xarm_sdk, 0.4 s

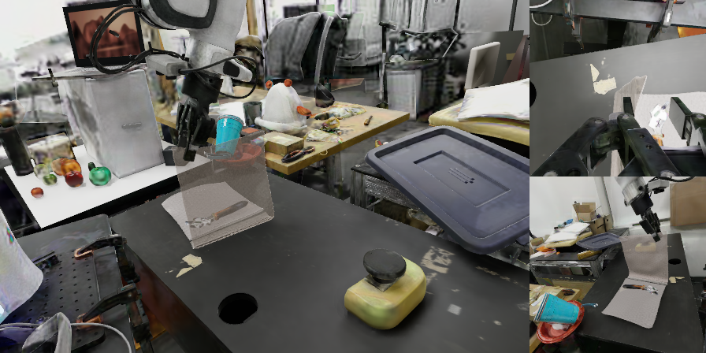R 382 12 235, -41 3 -91, -4 100 6, 40. Camera 224 -651 477, 41 81 -43, 87 -49 -9
arm.set_servo_cartesian([382.4, 12.1, 235.2, 176.5, -24.0, -176.2])
arm.set_gripper_position(382)

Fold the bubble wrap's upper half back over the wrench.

arm.set_servo_cartesian([389.5, 70.7, 224.0, 191.7, -21.8, -182.0])
